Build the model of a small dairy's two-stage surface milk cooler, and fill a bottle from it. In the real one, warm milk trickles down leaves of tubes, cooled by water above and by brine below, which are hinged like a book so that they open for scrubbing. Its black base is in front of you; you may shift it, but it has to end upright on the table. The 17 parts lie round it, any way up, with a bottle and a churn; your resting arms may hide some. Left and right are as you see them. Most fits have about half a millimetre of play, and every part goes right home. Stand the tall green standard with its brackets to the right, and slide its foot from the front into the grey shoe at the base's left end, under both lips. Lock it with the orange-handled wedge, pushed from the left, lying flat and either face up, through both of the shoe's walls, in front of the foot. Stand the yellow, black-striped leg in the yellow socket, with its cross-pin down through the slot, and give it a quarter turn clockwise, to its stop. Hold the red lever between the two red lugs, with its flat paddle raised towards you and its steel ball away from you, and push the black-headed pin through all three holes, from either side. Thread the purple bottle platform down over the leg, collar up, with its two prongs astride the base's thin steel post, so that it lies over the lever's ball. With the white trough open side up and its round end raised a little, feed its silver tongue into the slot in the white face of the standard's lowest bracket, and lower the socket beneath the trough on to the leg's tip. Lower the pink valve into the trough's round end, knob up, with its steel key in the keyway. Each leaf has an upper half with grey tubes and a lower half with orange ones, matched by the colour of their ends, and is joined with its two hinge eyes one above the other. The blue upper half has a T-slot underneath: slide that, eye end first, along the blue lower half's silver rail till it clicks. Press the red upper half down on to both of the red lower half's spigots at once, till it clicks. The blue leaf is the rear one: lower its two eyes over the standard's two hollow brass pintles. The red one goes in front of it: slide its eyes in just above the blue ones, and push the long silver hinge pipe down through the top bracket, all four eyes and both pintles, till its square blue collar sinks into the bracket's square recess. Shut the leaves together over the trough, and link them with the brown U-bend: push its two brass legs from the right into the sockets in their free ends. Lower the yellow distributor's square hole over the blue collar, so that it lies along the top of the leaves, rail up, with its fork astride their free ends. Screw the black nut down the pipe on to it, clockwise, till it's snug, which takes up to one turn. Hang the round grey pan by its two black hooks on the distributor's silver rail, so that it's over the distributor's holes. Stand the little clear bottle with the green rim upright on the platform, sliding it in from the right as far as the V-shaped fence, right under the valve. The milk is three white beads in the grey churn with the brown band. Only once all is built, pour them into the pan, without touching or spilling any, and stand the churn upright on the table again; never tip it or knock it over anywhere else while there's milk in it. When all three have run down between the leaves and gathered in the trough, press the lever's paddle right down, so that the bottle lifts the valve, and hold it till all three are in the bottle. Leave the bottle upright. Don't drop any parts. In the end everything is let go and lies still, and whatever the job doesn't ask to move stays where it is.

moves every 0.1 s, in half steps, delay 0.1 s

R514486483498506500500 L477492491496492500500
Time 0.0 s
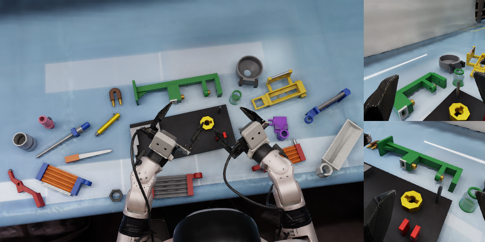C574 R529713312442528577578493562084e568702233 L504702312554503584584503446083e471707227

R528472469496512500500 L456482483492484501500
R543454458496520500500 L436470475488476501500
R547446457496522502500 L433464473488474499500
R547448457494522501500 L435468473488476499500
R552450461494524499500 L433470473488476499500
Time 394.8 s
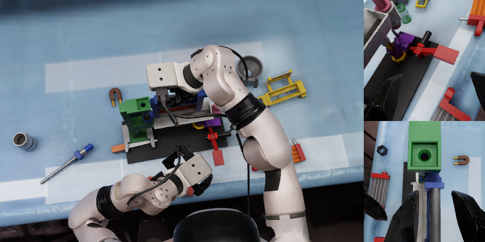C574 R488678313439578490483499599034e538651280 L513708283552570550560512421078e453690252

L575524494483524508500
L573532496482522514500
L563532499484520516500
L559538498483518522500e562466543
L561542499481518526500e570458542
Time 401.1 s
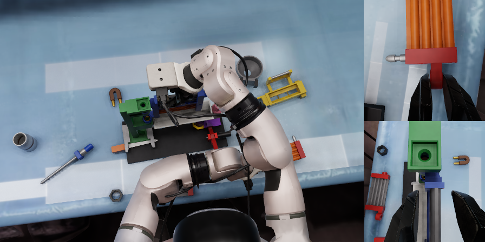C574 R489679313439578490483499599034e538651280 L547727284540590515530502405012e488677268

L458436497520508486490
L452438499522510486490
L446438500526510485490
L464454496517508488490
L464456498520508486490
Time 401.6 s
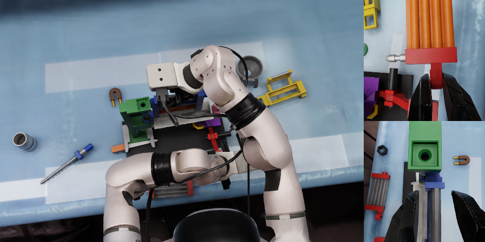C574 R489679313439578490483499599034e539651280 L534715286547584527527516405012e471677269

Re502488498 L455452503522508486490
Re502486498 L441446510528506485490
L445440506530510481490
L445440506532510481490
L447440508534510482490
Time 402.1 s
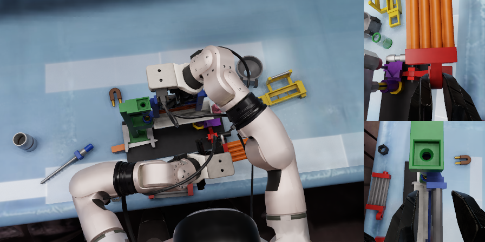C574 R489679312439579490482499598034e539649280 L520708287555575537525528407012e454674264

L449440508534510482490
L447440510534510484490
L449438510534512484490
L451436511536512486490
L448436512540510486490
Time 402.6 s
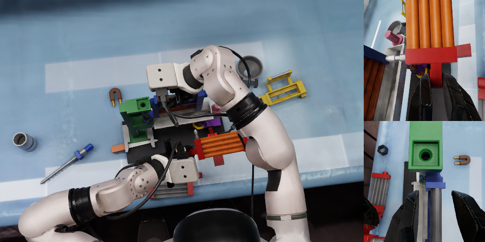C574 R489679313439579490483499598034e539649280 L505699289563560549525544414012e436667247

L450436513538510488490
L446436518539508490490
L443432522539506490490
L445440520537504492490
L445438522539502494490
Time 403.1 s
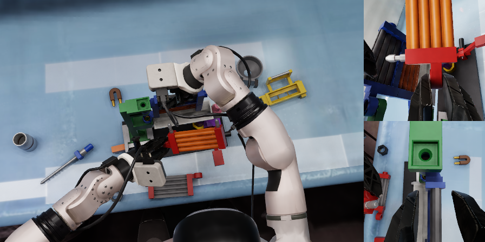C574 R489679313439579490483499598034e539649280 L492688292568542559526562426012e431656230

L441438526541500496490
Re498488498 L447444522534498498490
Re500488498 L447444526536494500490
L442442532538490502490
R500504500 L453456527530490503490
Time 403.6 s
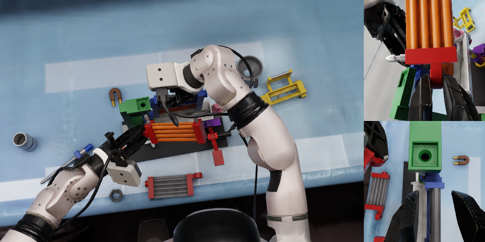C574 R489678313439579490483499598034e539648280 L481677296569524568528579445012e432650226

L455454527532488505490
L452448533537484508490
L447442541543478513490
L447438543545478513490
L451440543543476513490
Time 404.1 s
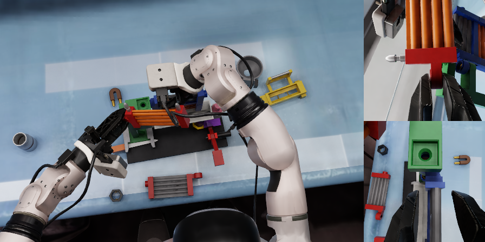C574 R489679313439579490483499598034e539648280 L472668303561508579527591469012e432650226

L449440545543474513490
L451438545543474511490
L447430544545474509490
R500504496 L452440535534476504490
R500504496 L459452522522480500490
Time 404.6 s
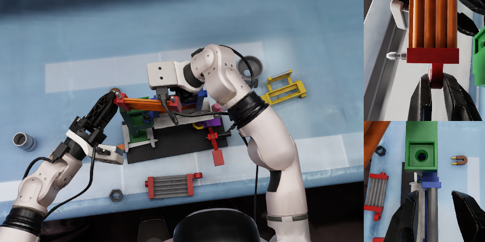C574 R488678314438578492484498599035e539647280 L467662309554494584520598494013e431653228

R500504496 L464462516514484498490
R502504498 L466464514512486497490
R496498498496500514500 L468464513512486497490
R492490497495498528500 L468466513512486497490
R490478499496498540500 L473472511510486497490
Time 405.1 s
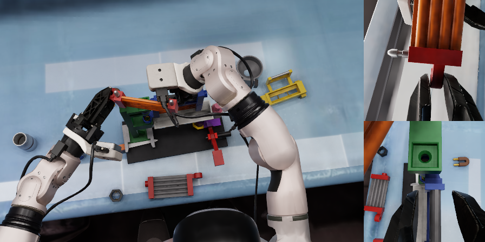C574 R488679313436576490482499598035e540648280 L466659310552490585519598499014e431653228

R492466501497498544500 L477484510504490498490
R496456500499500546506 L475492509502488498490
R500448498499502546506e550512499 L470498513500486500490
R507440495499502548509e553510496 L466504514498484502490
R500438496501504548506 L490510503496496504490
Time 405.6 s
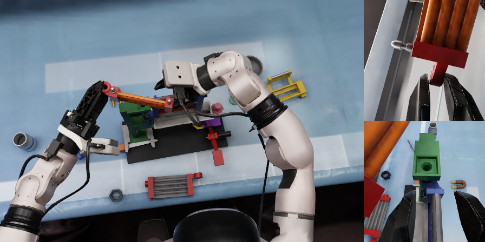C574 R488674312417554488484498599041e550654281 L461655313545484588521598507015e431653228

R499440492501502546509 L519510492496510500490
R505430494503506549506 L513506493498506500490
R513424493503508549509 L511506495
R517420492501508548507 L506504499
R519420490501508542507
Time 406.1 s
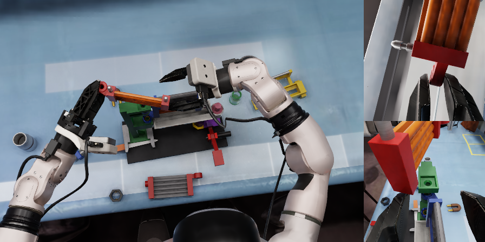C574 R491666311404526491490497599055e560659279 L461656312545486588521598505015e431653228

R519426490502508538500
R517434492504506533500
R511444493503504526500
R511450495504504523500
R512456497504506519500
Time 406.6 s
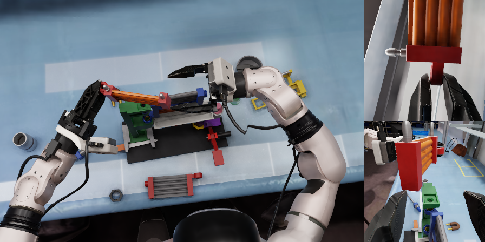C574 R495657309400506495495497600060e567662276 L462656312546486588520598505013e431653228

R512460497504506517500
R512464497502506514500
R512464497502504514500
R512464499502504516500
R508470501503504512500
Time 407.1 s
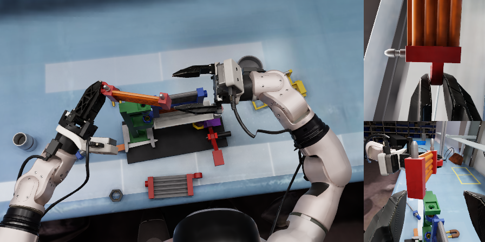C574 R497653308400499497497497600060e569663275 L462657312546487588520598504013e431653228

R506476503503504508500
R506478503503504506500
R506480503501504506500
R504480502501504506500
R504482504501504506500
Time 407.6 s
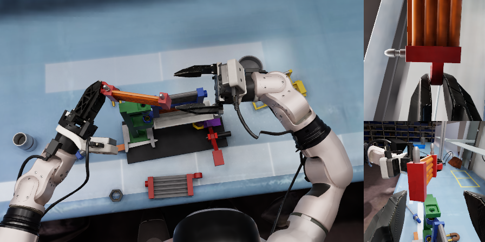C574 R497652308400496498498497600060e570663274 L462657312546486588520598505013e431653228

R502488504
R502492502
R502496500
hold
hold
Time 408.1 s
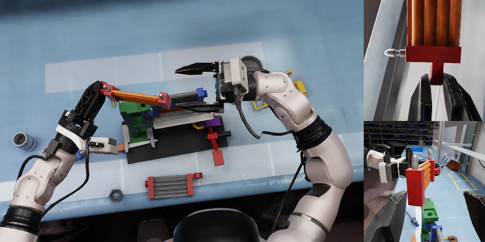C574 R498650308400494499499497600060e570663274 L462656312546486588520598505013e431653228

hold
hold
R491504489504510504490
R482508478505520509490
R477506467509524511495
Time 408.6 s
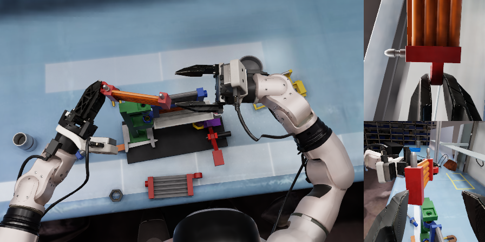C574 R497651308400493504504497600054e571665273 L462656312546486588520598505013e431653228

R476498465513524511500
R484492476509516509500
R483492486508508505486
R484494496506506503486
R480496500504504502492
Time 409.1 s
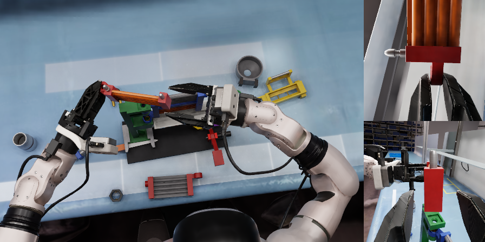C574 R493652303402486516517494598042e574669270 L462656312546486588520598505013e431653228

R478498500
R480500502
R483502504
R483502504
R482502502
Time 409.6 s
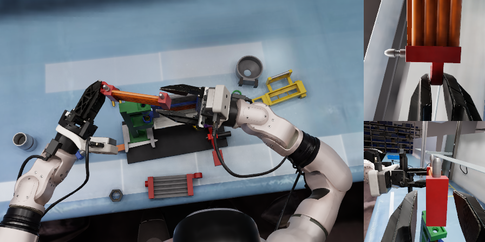C574 R490651303403485517518493598037e572670272 L462656312546486588520598505013e431653228

R488504503
R494504501
R498504502
R496504500
R496502500
R496502500
hold
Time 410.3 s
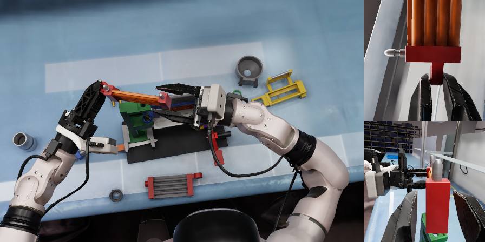C574 R488651303403485517519493598037e570670273 L462656312546486588520598505013e431653228

R500502500502500498463
R500502500500500500463
R500500500500500500478
R500500500500500500482
R500500500500500500482
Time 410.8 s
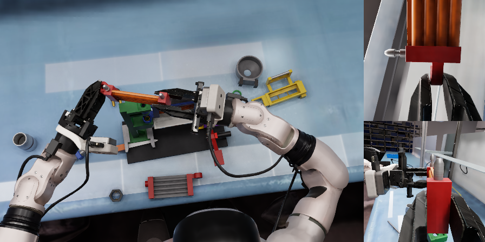C574 R488651303403485517519492598019e570670273 L462656312546486588520598505013e431653228

R500500500500500500482
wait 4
L500500500500500500516
L500500500500500500516
L500500500498500500512
hold
hold
hold
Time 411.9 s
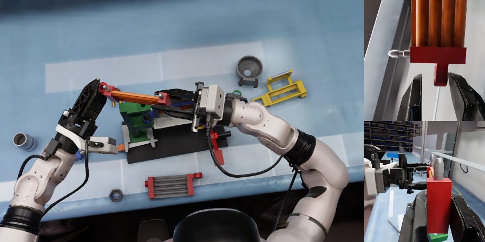C574 R488651303402486517519493598019e570670273 L462656312546486588521598504027e431652228

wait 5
L493502487
L486504476
L485508472
L494508481
L496508485
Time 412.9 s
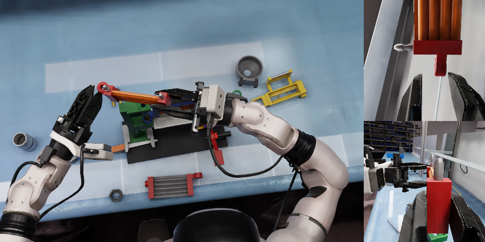C574 R488651303403486517519493598019e570670273 L459656309546486588519598505027e432649226

L494510485
L492512485
L492512485
L492512485
L492512485
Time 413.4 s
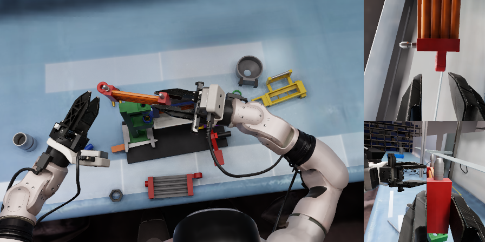C574 R488651303403486517519493598019e570670273 L458656306546485588521598506027e433646224

L495512489
L497512494
L498512498
L498512500
L498512500
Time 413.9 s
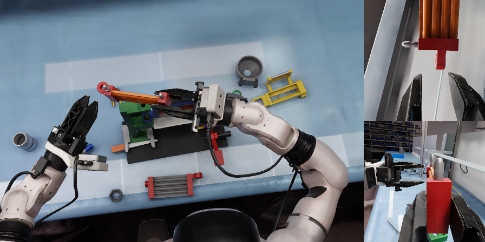C574 R488651303403486517519493598019e570670273 L458656304546485588521598505027e433644223

L498512500
L498510500
L498506500
hold
hold
hold
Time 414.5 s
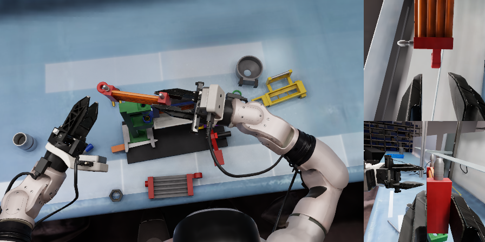C574 R488651304403486517519493598019e571670272 L457658304546487588521598504027e434644223

hold
R519500506500504500490 L507508495486496502500
R539500512500508500490 L511516487471492507500
R561500517500512500490 L516520484463488506500
R571496516500512502490 L518522484461488504500
R553494510500508502490 L511518489472490501500
R551492508500508504490 L511518489474492501500
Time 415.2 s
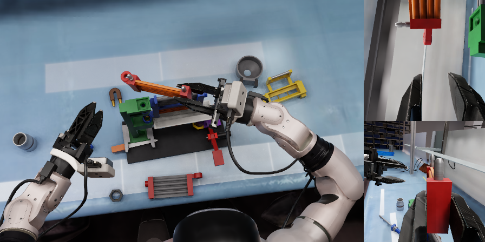C574 R499652308405487527528492596019e577669267 L460661301540508591515598485027e438636219

R561492511500510502490 L511518487472492503500e501508470
R565494515500512502490 L510518485472490503500
R563492515500510502490 L508536481463490504500
R565494517500512504490 L512548479455490507500
R561494517500512502490 L519544476455492509508
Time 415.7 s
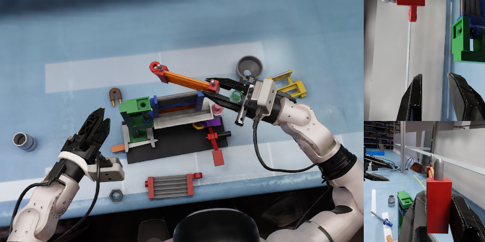C574 R512651311407487535536492593019e583666261 L463663298536527589512594467027e439636214

R549494513500510502490 L523544474455494511508
R529494507 L529536475456500513510
R514498504 L533534475458502516507
R504498500 L537534476460506516509e471534543
L537534476460506516506e465548563
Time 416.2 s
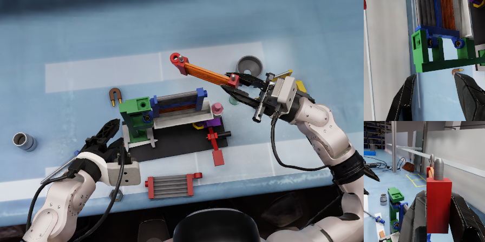C574 R520650313409486540541491591019e586665257 L470672293531559574503578437042e437639217

L533536475462508518509
L523542476461506522507
L526538479464504520510
L530540481464502520507
L530552479462496520510
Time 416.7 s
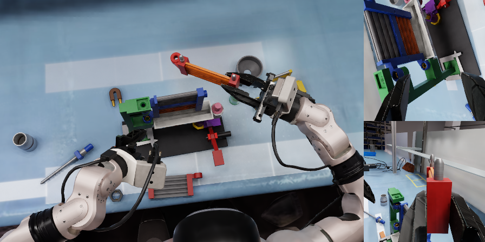C574 R520650313409486540541492591019e586665257 L481680287531581549487555417057e433651237

L533562477460494520507
L520546484472494515500
L521546488476490514509
L531550491476488514509
L539550490479490512500
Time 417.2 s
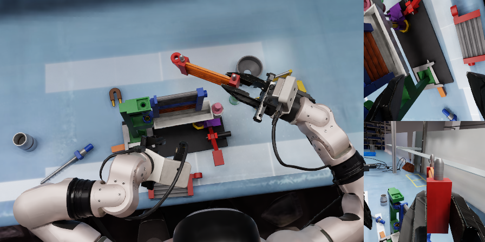C574 R520650313409486540541492591019e586665257 L490691282520594527482530406071e442653256

L531552495480482514509
L535556496483480512509
L539560492480478514505
L536562482476478514500
L541566478477478512500
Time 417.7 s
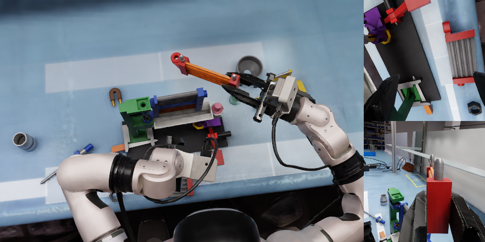C574 R520651313409486540541492591019e586665257 L500704281510598514491515402082e457656269

L540560486481478512500
L523538490487484509500
L516532498491488507500
L518532498493490505500e526494505
L522534498493492505500e532490505
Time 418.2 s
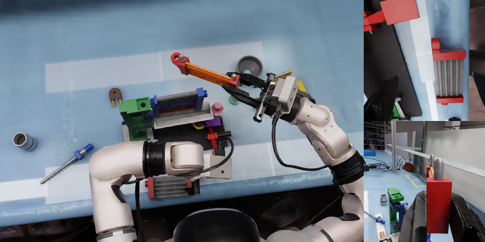C574 R520651313409486540541492591019e586665257 L506715278502600503503503400082e469660273

L516528500496492504500
L514522498496496502500
L510516499
L508514501e512484501
L506514505502500500500e512480501
